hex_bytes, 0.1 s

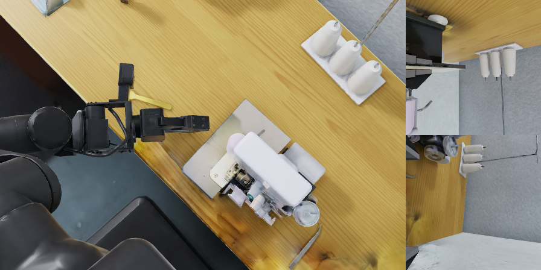R 228 884 -123, 60 28 75, 78 -2 -62, 107. L -3 942 233, 99 10 7, 10 -99 -5, 8. Camera 1053, 0 98 22, 100 0 0

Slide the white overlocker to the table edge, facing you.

8008008008008008000007CF7E97DC7D17B07F3B32
